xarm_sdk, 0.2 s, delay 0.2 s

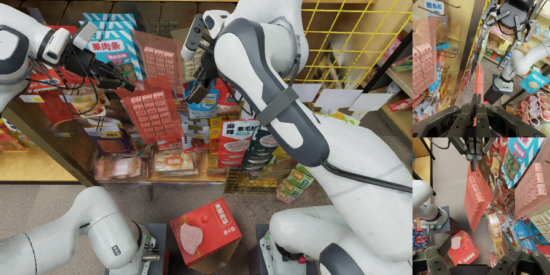R 319 54 1154, 10 49 -87, 98 -20 0, 88. L 345 234 1133, -12 -82 -55, -93 -10 35, 3. Camera -152 18 1682, 51 -1 -86, 0 -100 1
right.set_servo_cartesian([318.8, 54.4, 1153.8, 179.9, -30.1, 78.3])
right.set_gripper_position(850)
left.set_servo_cartesian([345.1, 234.2, 1132.9, 147.7, -49.0, -58.5])
left.set_gripper_position(28)

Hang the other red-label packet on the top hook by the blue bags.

right.set_servo_cartesian([318.7, 54.5, 1153.7, 179.9, -30.1, 78.3])
left.set_servo_cartesian([412.4, 206.6, 1198.9, 164.6, -42.2, -73.1])
left.set_gripper_position(5)
